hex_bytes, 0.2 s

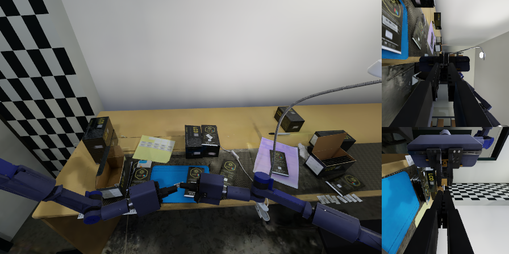R -27 589 350, -99 0 15, 0 -100 0, 1. L -63 588 334, 93 0 37, 0 -100 -1, 9. Base. Camera 744, 0 64 77, 100 -1 0

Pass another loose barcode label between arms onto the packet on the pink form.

800800800800800800FFF800800800800800800BB4800800800
